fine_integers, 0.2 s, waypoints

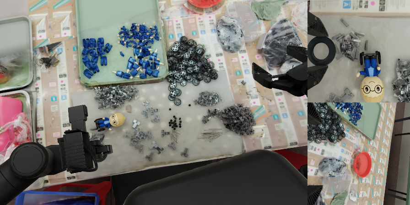R 370 -337 239, 79 20 -58, 26 -97 2, 108. L 206 217 48, 1 0 -100, 1 -100 0, 59. Camera 157 35 853, 22 -4 -97, -20 -98 0
36998,-33693,23920,-26859,-3656,-13799,10800,20562,21670,4794,-31397,-127,-102,5924

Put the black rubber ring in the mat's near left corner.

36998,-33694,23920,-26859,-3656,-13799,10800,19348,21198,3844,-31392,-65,-66,5210
